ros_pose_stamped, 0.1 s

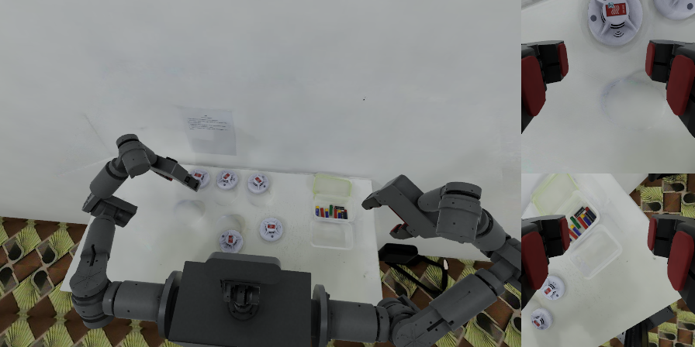R 346 -423 286, 30 0 -95, -65 -73 -21, 106. L 526 333 98, 28 -12 -95, -38 -93 1, 106. Camera -135 -40 1271, 53 4 -85, 9 -100 1
right_pose: {position: {x: 0.3458, y: -0.4225, z: 0.2856}, orientation: {x: -0.919, y: 0.365, z: -0.139, w: 0.057}}
right_gripper: {position: 0.1060}
left_pose: {position: {x: 0.5257, y: 0.3329, z: 0.0977}, orientation: {x: 0.969, y: -0.190, z: 0.151, w: 0.033}}
left_gripper: {position: 0.1060}

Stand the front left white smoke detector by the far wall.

right_pose: {position: {x: 0.3470, y: -0.4194, z: 0.2845}, orientation: {x: -0.920, y: 0.361, z: -0.139, w: 0.058}}
left_pose: {position: {x: 0.5257, y: 0.3329, z: 0.0977}, orientation: {x: 0.969, y: -0.189, z: 0.152, w: 0.033}}
